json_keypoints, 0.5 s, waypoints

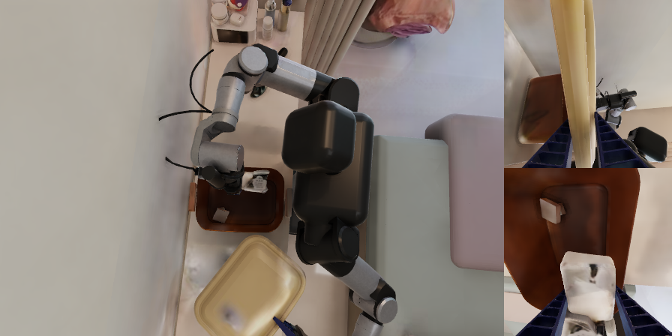R 256 48 220, -11 8 -99, 6 -99 -9, 59. L 94 459 236, 84 -53 7, -6 4 100, 27. Camera 200 178 1227, 2 -17 -98, -99 -13 0
{"right": {"points": [269.2, 38.3, 338.7, 253.2, 87.2, 223.3, 258.1, 8.3, 216.4]}, "left": {"points": [-7.4, 523.2, 228.1, 92.4, 460.1, 259.5, 95.1, 458.4, 212.9]}}

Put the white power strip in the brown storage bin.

{"right": {"points": [264.3, 70.4, 239.5, 250.9, 99.6, 122.3, 252.3, 61.9, 118.9]}, "left": {"points": [-7.3, 523.5, 228.1, 93.3, 459.8, 246.2, 94.5, 459.1, 226.3]}}
